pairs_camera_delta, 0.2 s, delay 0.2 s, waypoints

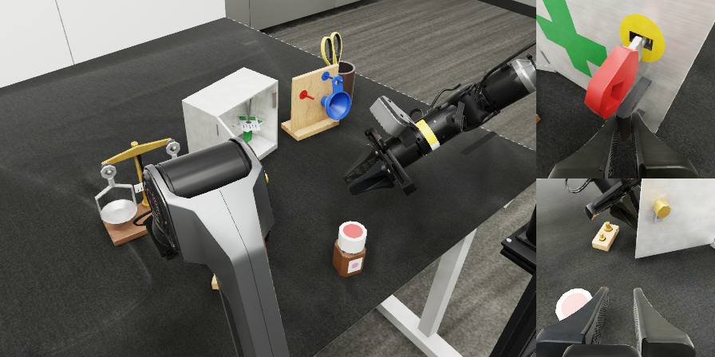R 147 4 831, -81 54 21, -22 -62 75, 23. L -47 67 873, 38 -3 92, 89 29 -36, 11. Camera 685, -1 -77 -64

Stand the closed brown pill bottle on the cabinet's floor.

R: position x=+36 y=+33 z=-9 rotation rx=+1.7 ry=-1.5 rz=-5.6 grip=-1 | L: rotation rx=-0.2 ry=+0.1 rz=-0.6 grip=-6
